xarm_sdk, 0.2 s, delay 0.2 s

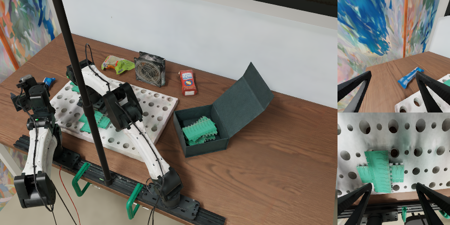R 209 167 112, 13 -6 -99, -3 -100 6, 90. L 121 445 207, 36 93 -6, 93 -36 -6, 91. Camera -445 -429 1050, 61 26 -75, 40 -92 1
right.set_servo_cartesian([209.4, 166.8, 112.1, 176.5, -7.4, -1.0])
right.set_gripper_position(847)
left.set_servo_cartesian([121.2, 444.7, 207.3, -135.3, -84.9, 24.2])
left.set_gripper_position(849)

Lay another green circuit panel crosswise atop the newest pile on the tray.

right.set_servo_cartesian([228.3, 123.9, 119.0, 177.3, -8.0, -5.6])
right.set_gripper_position(850)
left.set_servo_cartesian([121.2, 444.7, 207.5, -135.4, -85.0, 24.2])
left.set_gripper_position(850)
